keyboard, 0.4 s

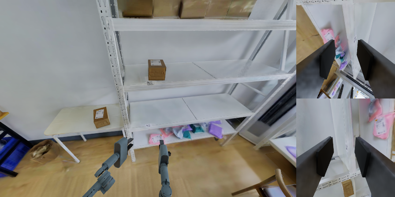R 109 737 401, 5 33 94, -6 94 -33, 37. L -122 736 412, 33 52 78, 4 -84 54, 38. Base. Camera 883, 1 61 80, 100 -1 0

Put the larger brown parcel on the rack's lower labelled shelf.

R> x1 L> x2 B 4 7 1.1
